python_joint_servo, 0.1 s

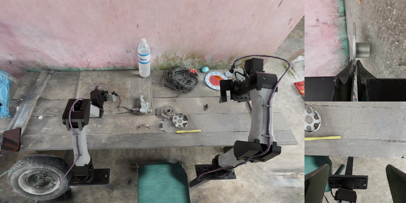R joints -11 86 109 -87 -6 -10, 275 -381 301, 44 1 -90, 2 -100 -1, 87. L joints -2 129 59 53 -5 89, 555 370 40, 95 5 -30, -30 -1 -95, 4. Camera -160 27 977, 54 -3 -84, -4 -100 1
right.servo_j([-0.185, 1.503, 1.906, -1.524, -0.097, -0.180])
right.gripper.move(0.087)
left.servo_j([-0.034, 2.256, 1.022, 0.926, -0.089, 1.551])
left.gripper.move(0.004)

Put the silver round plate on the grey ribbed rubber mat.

left.servo_j([-0.036, 2.284, 1.043, 0.950, -0.099, 1.546])
left.gripper.move(0.000)
